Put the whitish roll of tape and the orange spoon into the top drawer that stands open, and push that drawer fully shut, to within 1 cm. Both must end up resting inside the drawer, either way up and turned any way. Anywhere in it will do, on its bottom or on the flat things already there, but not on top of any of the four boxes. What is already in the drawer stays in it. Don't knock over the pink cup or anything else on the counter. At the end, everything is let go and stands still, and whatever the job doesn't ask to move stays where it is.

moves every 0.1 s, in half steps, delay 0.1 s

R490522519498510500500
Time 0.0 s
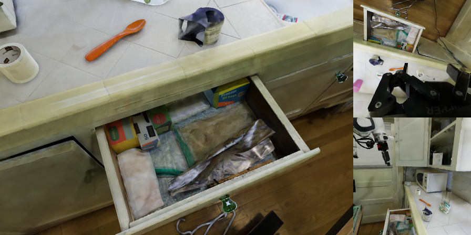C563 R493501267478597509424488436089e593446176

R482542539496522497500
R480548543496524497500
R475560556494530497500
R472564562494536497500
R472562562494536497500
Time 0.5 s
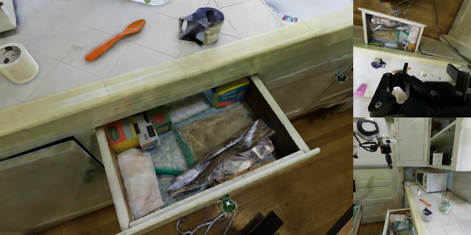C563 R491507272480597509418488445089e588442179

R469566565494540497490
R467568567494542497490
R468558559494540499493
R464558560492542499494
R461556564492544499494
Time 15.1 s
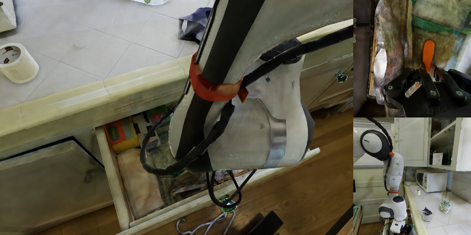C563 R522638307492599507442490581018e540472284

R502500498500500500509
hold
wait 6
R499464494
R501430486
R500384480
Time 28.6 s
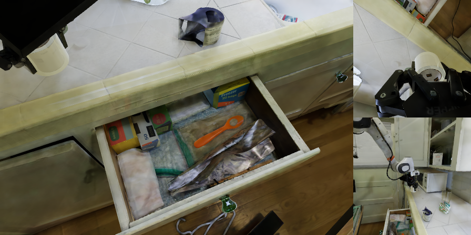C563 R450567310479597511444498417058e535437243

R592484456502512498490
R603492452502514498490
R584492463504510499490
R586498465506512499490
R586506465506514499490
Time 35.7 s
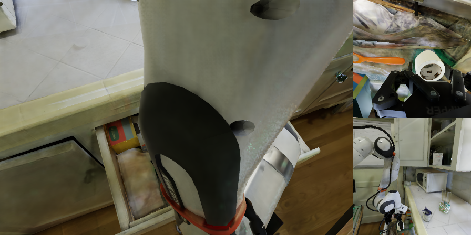C563 R499635292492599512419500442070e510470266

R504390489496504497500
R508356479493506495500
R510348449489512492486
R513348421485518491486
R511388396483518493467
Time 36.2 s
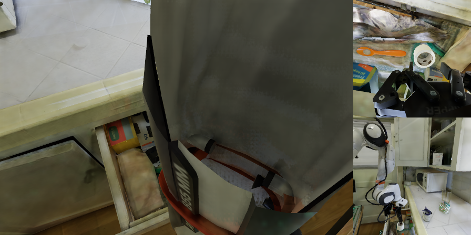C563 R499618290494599510417500445062e518455259

R509424386485518493478
R511456390485516493478
R509480420489514494489
R504490423491514494477
R502494423491514492478
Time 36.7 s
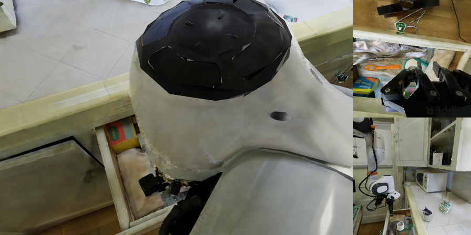C563 R501606271498600502412499452034e529440245

R498496412489516492477
R495496430491512494485
R495510432493512495483
R498524435493512495489
R499538431493514495492
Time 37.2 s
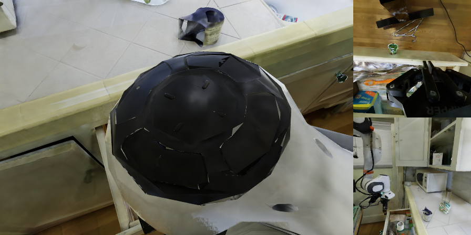C563 R501606257501600497409499458004e528439242

R494564444494510497500
R491588464496508497500
R491582484
R487586506
R481584525
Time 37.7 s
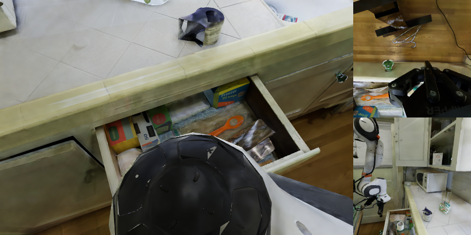C563 R503614247503600493408500462000e519445244

R473568546
R471552558
R468536563
R469526567502500502500
R472520570506498501500
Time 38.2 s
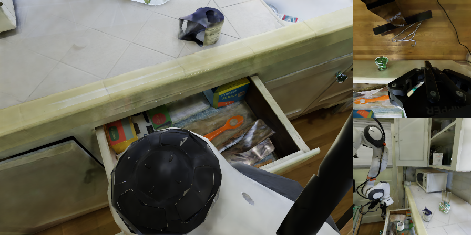C563 R499622253503600494407500464000e512453250

R471516576509498504500
R464516591517498505500
R458516602521496508500
R452516613527496509500
R449516621530498512500
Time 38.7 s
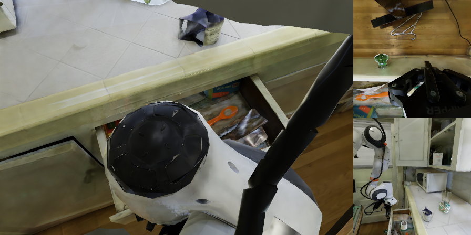C563 R496622263500600500407500464000e511454251

R457516600527498509500
R456516604527498509500
R453516607529498510500
R460514592525498509500
R456514602529498510500
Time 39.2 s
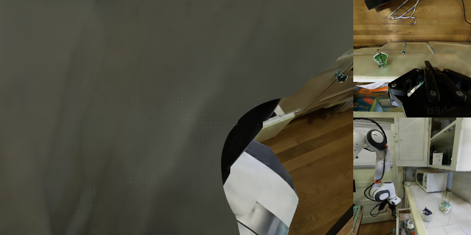C563 R490622277495599513407500464000e506458249

R453514609531496510500
R459512596527496507500
R457512600527496507500
R459512598525496507500
R459512596525496507500
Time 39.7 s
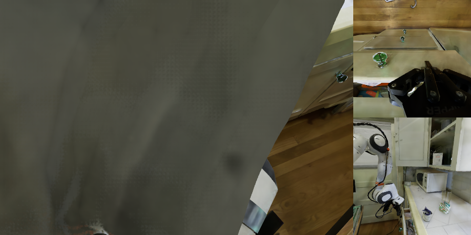C563 R485622290490596525407499464000e501463248

R467512579519498506500
R470512572516498503500
R474512564512496500500e479534504
R475512558510496500500
R475512554510496500500
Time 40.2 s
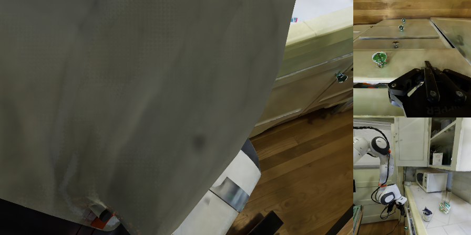C563 R481622299487594531407499464000e499466249

R478512551508498500500
R482512541506498499500
R482512539
R482512539
R482514539
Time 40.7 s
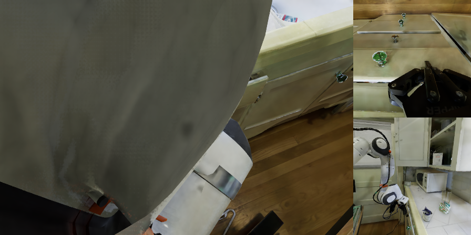C563 R480622303486593534407499464000e498468250

R483514537
R483514534
R486514530
R487514526
R489514524
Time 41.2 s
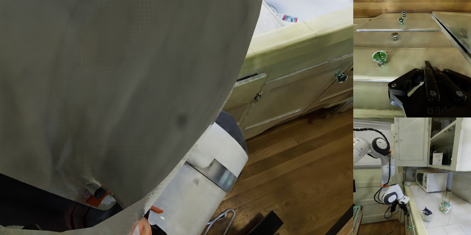C563 R479622305487593534407500464000e498468250

R489512524
R489512524
R489510524
R489508524
R489506524
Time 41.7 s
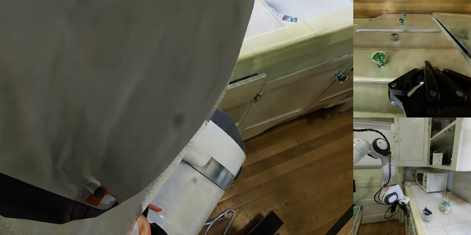C563 R479623305487593533407501463000e497469250

R489504524
R489504524
R496490509502500502521
R503478493500500500521
R513458466496500499540
R522440439492500499540
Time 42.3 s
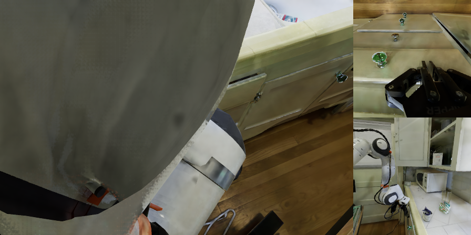C563 R479623305488593533407501463019e498468250

R532424415489500496540
R545416392485498493540
R540434408487498493540
R533452431491498494537
R527472456493500495527
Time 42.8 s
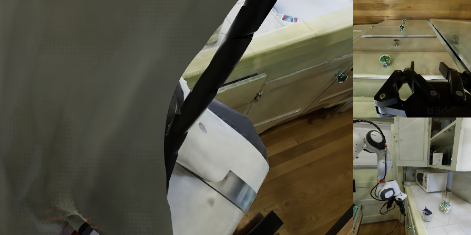C563 R481614295488595529407499463067e503458244

R524486472495500495518
R520492479497500495508
R518494481
R516494483
R510492488
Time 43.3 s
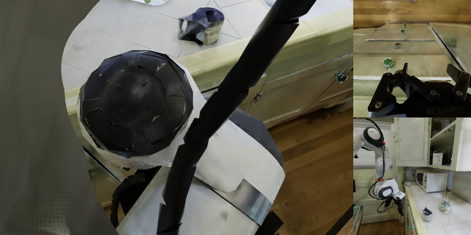C563 R483612292489596527407500464089e506454243

R503494494
R500496498
hold
hold
hold
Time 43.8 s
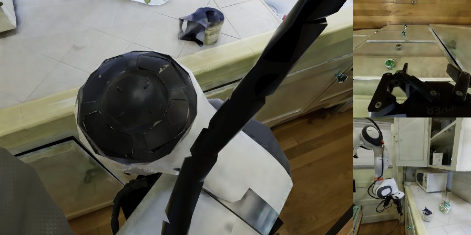C563 R484611291490596527407500463089e506453241

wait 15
R497500504
hold
hold
hold
hold
hold
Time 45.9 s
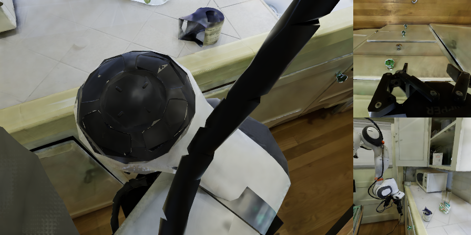C563 R484611291490596527407501463089e506453242

hold
hold
hold
hold
hold
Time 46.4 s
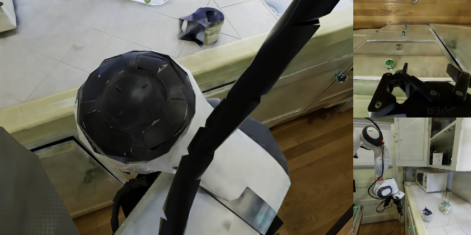C563 R484611291490596527407501463089e506453242

done
